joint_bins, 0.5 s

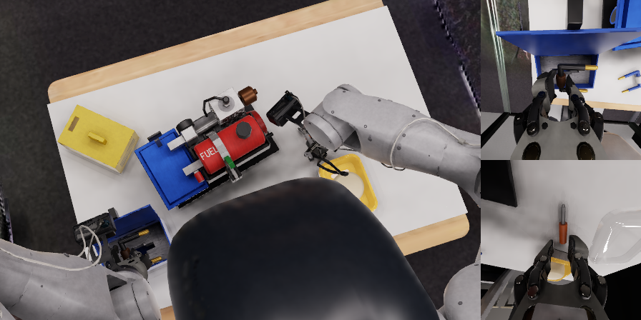R joints -39 -47 12 -85 -29 16 67, 355 -225 19, 0 1 -100, 50 -87 -1, 28. L joints -13 -66 70 -130 -87 26 56, 245 215 113, 41 5 -91, 12 -99 0, 17. Camera 140 21 1270, 19 -6 -98, -29 -96 0

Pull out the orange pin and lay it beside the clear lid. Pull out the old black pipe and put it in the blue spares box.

135 137 131 108 131 134 141 60 128 128 128 128 128 128 128 0
